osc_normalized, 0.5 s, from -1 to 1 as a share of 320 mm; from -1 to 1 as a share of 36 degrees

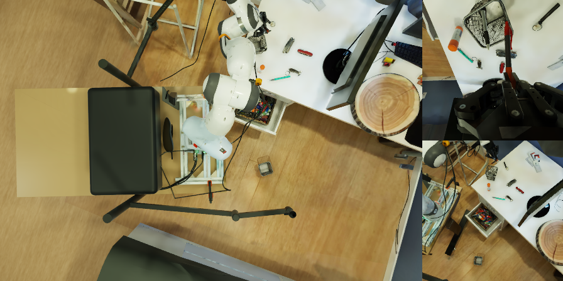R 308 541 243, 52 -17 -84, 31 95 0, 10. Camera 49 -12 1982, -2 0 -100, 100 -3 -2

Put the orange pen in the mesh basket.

[-0.019, -0.013, -0.005, -0.037, -0.085, 0.018, 1.00]
